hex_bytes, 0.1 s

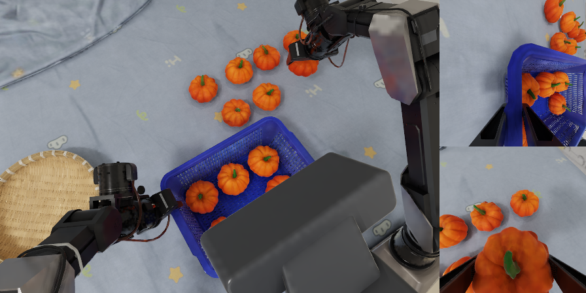R 230 645 508, -5 95 30, 99 0 15, 75. L -102 657 110, 47 84 27, 72 -54 43, 17. Camera 747, 0 93 37, 100 0 0

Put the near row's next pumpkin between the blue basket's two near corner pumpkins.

7BD7C47767FF81A80AA39800800800800800800FFF
